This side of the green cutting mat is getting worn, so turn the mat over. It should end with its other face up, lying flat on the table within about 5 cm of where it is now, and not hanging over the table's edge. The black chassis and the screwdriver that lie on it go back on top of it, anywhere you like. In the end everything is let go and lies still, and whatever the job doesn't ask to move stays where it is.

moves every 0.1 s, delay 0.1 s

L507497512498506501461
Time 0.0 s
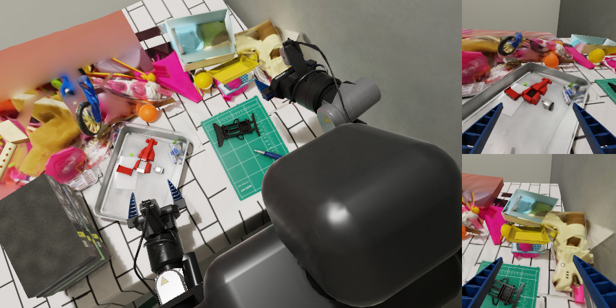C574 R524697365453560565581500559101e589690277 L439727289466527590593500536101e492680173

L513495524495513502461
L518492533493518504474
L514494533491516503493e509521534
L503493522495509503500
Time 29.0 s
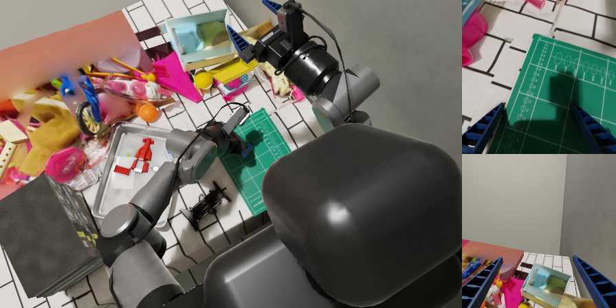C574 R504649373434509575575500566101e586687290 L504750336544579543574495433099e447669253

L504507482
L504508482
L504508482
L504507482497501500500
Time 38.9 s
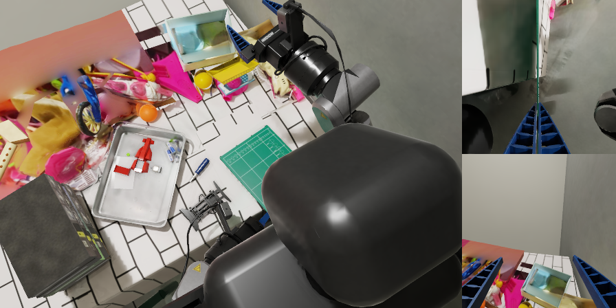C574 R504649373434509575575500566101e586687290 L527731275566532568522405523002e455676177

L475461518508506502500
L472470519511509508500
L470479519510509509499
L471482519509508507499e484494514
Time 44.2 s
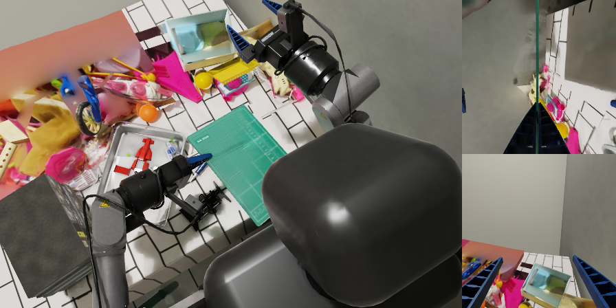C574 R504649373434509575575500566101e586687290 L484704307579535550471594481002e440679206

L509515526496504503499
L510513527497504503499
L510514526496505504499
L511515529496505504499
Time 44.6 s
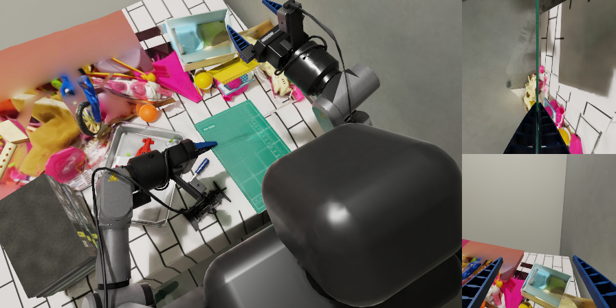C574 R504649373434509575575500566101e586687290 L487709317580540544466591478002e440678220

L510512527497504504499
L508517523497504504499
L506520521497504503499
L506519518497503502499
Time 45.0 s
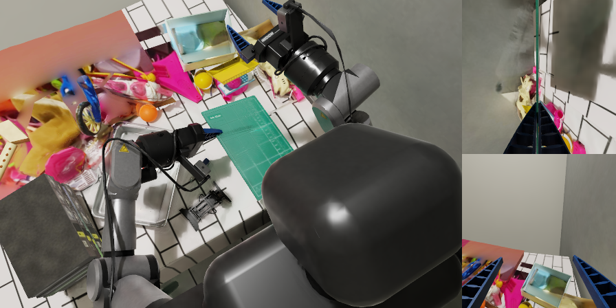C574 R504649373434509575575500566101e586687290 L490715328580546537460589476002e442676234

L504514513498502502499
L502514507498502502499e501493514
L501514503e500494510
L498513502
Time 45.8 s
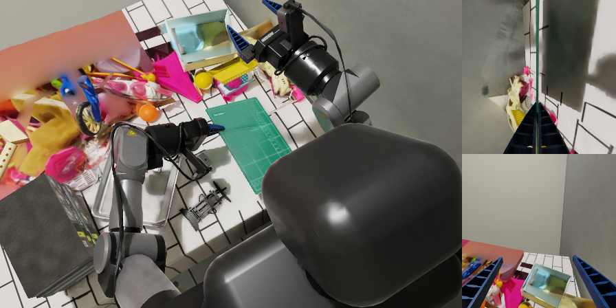C574 R504649373434509575575500566101e586687290 L491724333580549533457587475002e445673245

L501505501499501501499
L500506501
L500506500
L500505499
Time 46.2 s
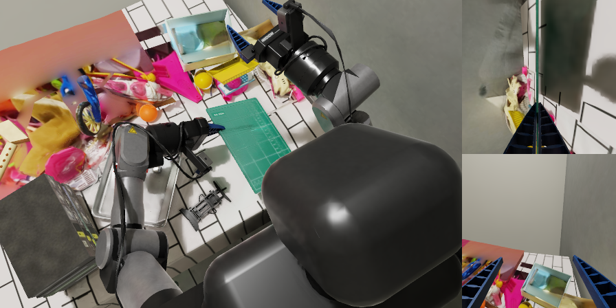C574 R504649373434509575575500566101e586687290 L491726334580550533457586474002e446672247

L500503499
hold
hold
hold
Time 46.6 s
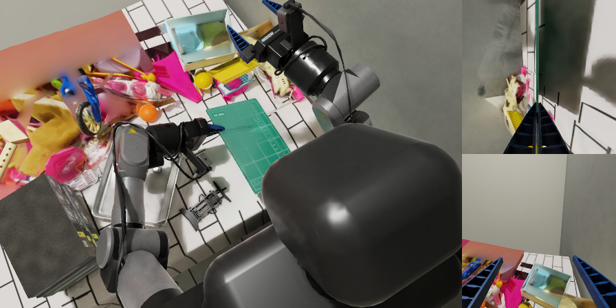C574 R504649373434509575575500566101e586687290 L491727334580550532457586474002e446673247

L498506500500494502527
L496510502500487504527
L493516499499483505519
L493517499499482506500
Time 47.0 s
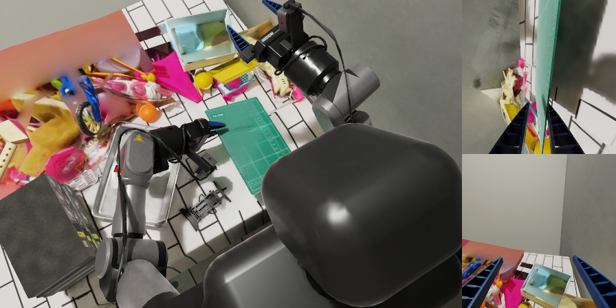C574 R504649373434509575575500566101e586687290 L490729335574553542458585468026e445676241

L493517498500481506500
L494517498500481506500
L494521497498484505500
L494522497497486505500
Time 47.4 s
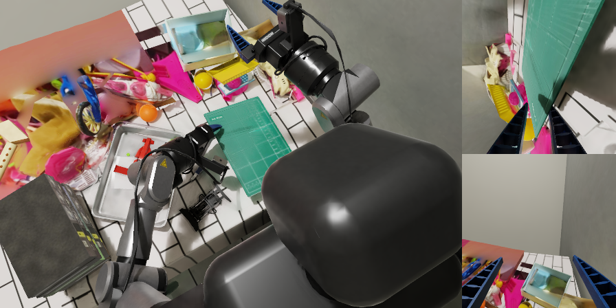C574 R504649373434509575575500566101e586687290 L487735336555559560462581456028e445681229

L494523498496487504500
L496523498496488503500
L495521495495490504500
L494518492494492504500
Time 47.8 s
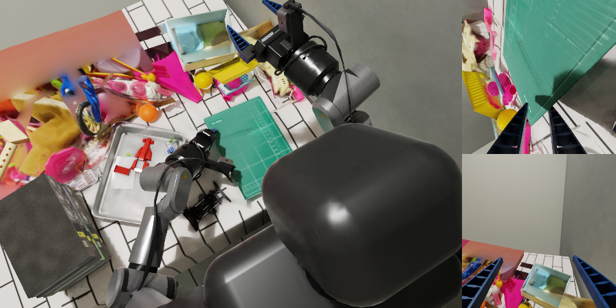C574 R504649373434509575575500566101e586687290 L484744335539566565466576444028e449684225

L492509488493496504500
L491503484493499504500
L488487483496500504500
L487476482497500502500
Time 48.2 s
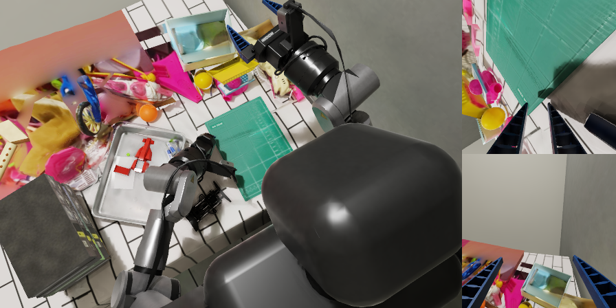C574 R504649373434509575575500566101e586687290 L481747330533573560466568435028e451685223

L486465487498498500500
L485460491498496499500
L480465492495491496500
L474474491491487494500
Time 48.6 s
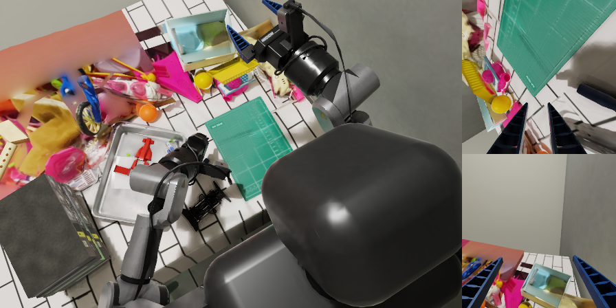C574 R504649373434509575575500566101e586687290 L476733325531575558470565431028e445682219

L469476491490485493500
L468474492490485493500
L469476491490485493500
L472478491491485493500e476480502
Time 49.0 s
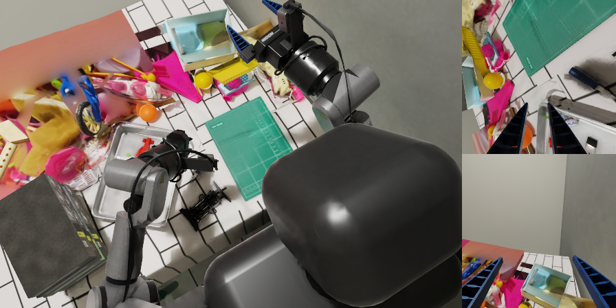C574 R504649373434509575575500566101e586687290 L465723320529580552494556417028e440679220

L478486491491485493500e475478501
L481492491490486494500
L491500490489486493500
L494505492490485493500
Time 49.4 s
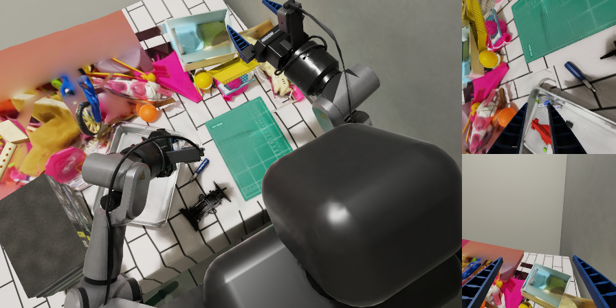C574 R504649373434509575575500566101e586687290 L458718316528584546518543412028e434673221

L504513493490485492500e492491502
L509519493490485492500e491490502
L512526491489487494500
L517530492490487493500
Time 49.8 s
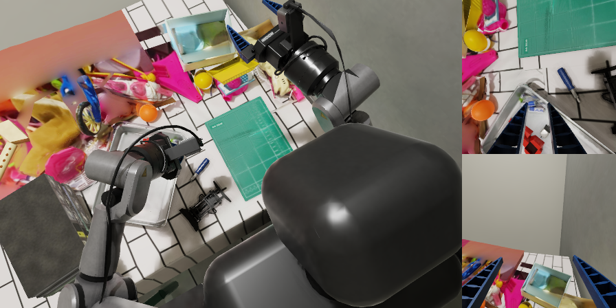C574 R504649373434509575575500566101e586687290 L460723313529587540542526413028e432671222

L513521495494492495500
L512520494494492496500e498498503
L512521496493490496500e497496504
L512522494493493496500
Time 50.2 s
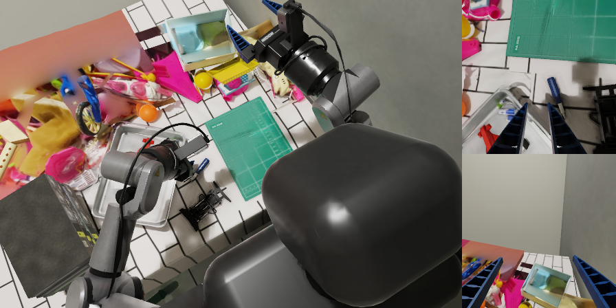C574 R504649373434509575575500566101e586687290 L466732312531588536556514419028e435673224

L508515497496495497500
L507512498497495498500
L506512497497495498500e499499502
L506511497497496498500e497497502
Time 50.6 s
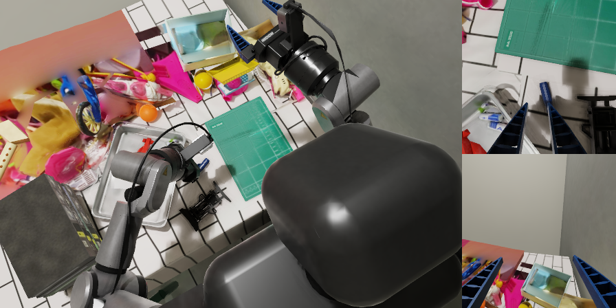C574 R504649373434509575575500566101e586687290 L471737311532588533563506423028e436674225

L501509497497497499500
L502507498498497499500
L503506499
L502506498498498500500
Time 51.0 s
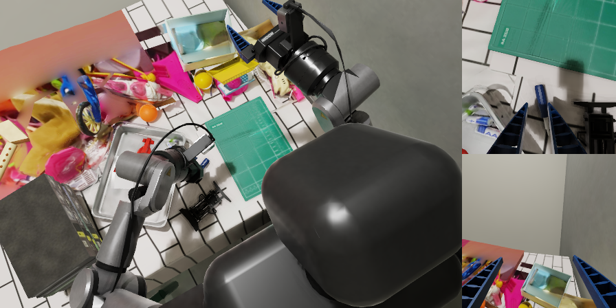C574 R504649373434509575575500566101e586687290 L472740310533589532566502425028e436674226

L502507497498498499500
L502506498498498499500e497497502
L502506498e496496502
L498504499
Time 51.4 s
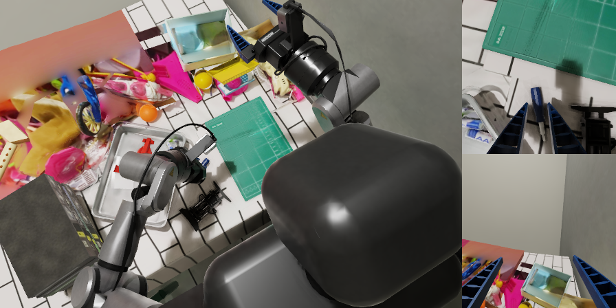C574 R504649373434509575575500566101e586687290 L474742310534589531568500427028e436674226

L498502499
L497501500
L498501499
L498501499
L498502499
L498502499
L498501499
L498501499
L497501499
L497501499
L498501499
L498501499
L498501499
L498501499
L498501499
hold
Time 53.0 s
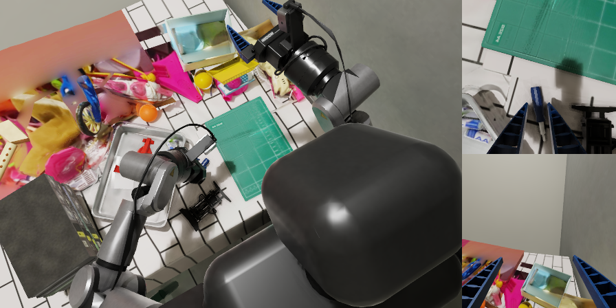C574 R504649373434509575575500566101e586687290 L474743310534589531568500427028e436673227

hold
hold
L500507500500499500516
L501512500500498500516
L502514498500498500510
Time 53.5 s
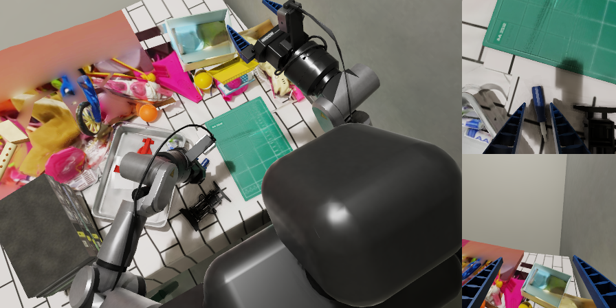C574 R504649373434509575575500566101e586687290 L473744310533589531569500428038e436674226

L502508499
L501507499
L501506500
L501507499
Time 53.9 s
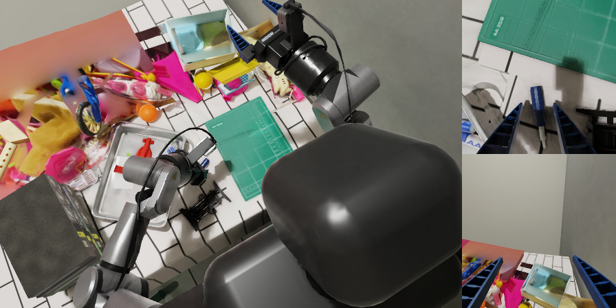C574 R504649373434509575575500566101e586687290 L474747310532589532570500429044e437675226

L501506500499499500500
L502506500
L502506500
L501506500
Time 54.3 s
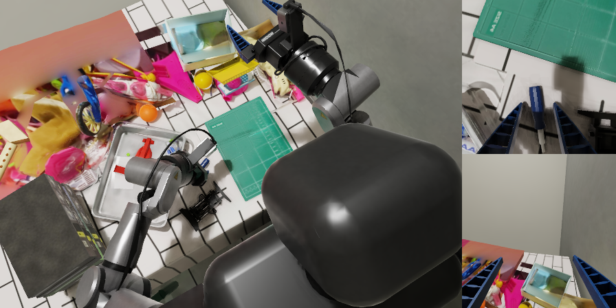C574 R504649373434509575575500566101e586687290 L474750309532589532571500429044e438676226

L501504500
L501502500
hold
hold
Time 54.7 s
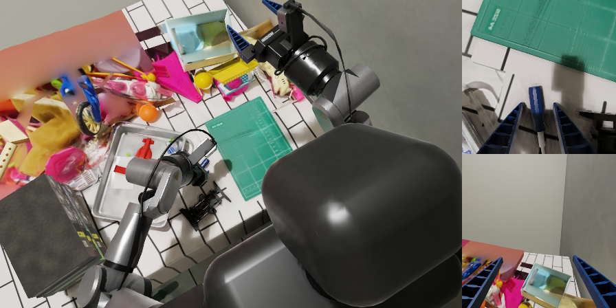C574 R504649373434509575575500566101e586687290 L474751309532589532571500430044e438676226

hold
L501500500500500500460
L501500500500500500460
L501500500500500500470
L501500500500500499483
